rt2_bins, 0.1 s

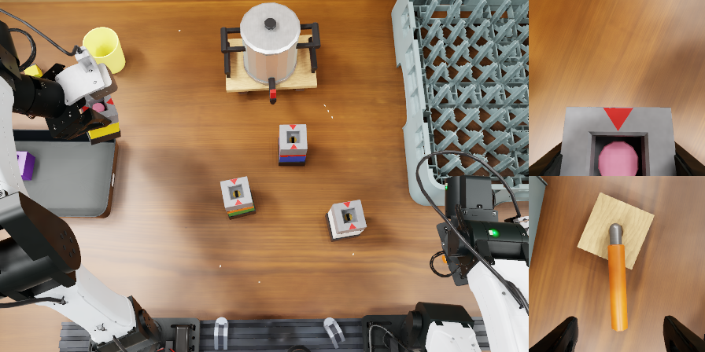R 138 -330 103, 6 -41 -91, -98 -18 1, 55. L 383 315 197, 25 -42 -87, -91 -41 -6, 52. Camera 33 24 898, 30 0 -95, -1 -100 -1

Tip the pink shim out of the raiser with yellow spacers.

0 128 128 128 128 128 128 104 119 143 118 140 137 133 140
